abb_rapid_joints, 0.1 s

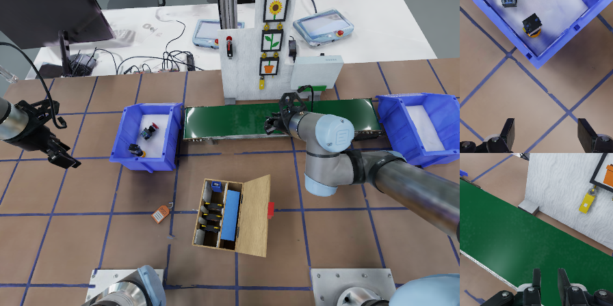R joints 93 -76 124 -182 -74 -26, 601 -139 185, 63 31 -71, 53 -84 10, 21. L joints -60 -82 -109 -78 90 77, 436 472 270, 0 0 -100, -71 -71 0, 68. Camera 183 -26 814, 41 5 -91, -1 -100 -6
T_ROB_R: MoveAbsJ [92.7,-75.8,124.4,-182.1,-74.1,-25.8], vmax, fine, tool0;
T_ROB_R: g_MoveTo 20.9;
T_ROB_L: MoveAbsJ [-59.7,-82.0,-108.9,-78.3,89.7,76.6], vmax, fine, tool0;
T_ROB_L: g_MoveTo 67.6;

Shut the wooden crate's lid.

T_ROB_R: MoveAbsJ [87.4,-95.1,128.6,-152.0,-64.0,-50.0], vmax, fine, tool0;
T_ROB_R: g_MoveTo 11.1;
T_ROB_L: g_MoveTo 67.5;
